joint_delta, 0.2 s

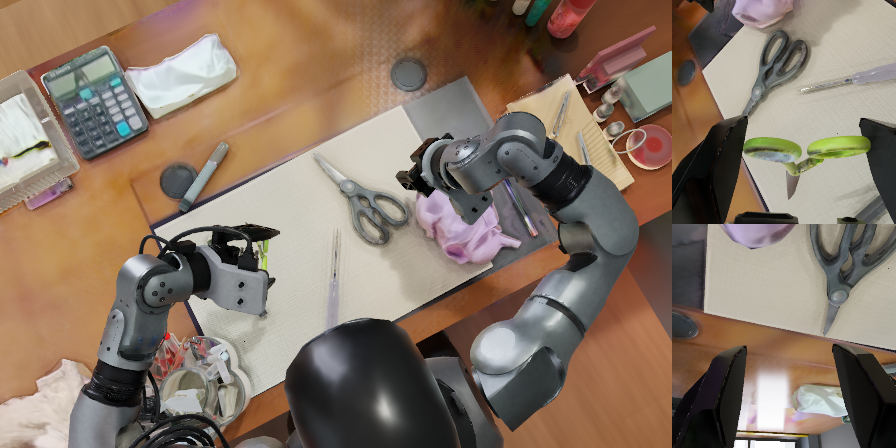R joints -57 -72 20 -6 -60 -81 42, 285 -186 129, 37 15 -92, -35 94 1, 46. L joints -60 68 -36 -15 -25 -2 -72, 241 47 169, -7 -74 -67, -74 49 -46, 61. Camera 107 15 944, 18 -8 -98, -42 -91 0

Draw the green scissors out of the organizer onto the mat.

R500500500500500500500501 L382413409543599620445460
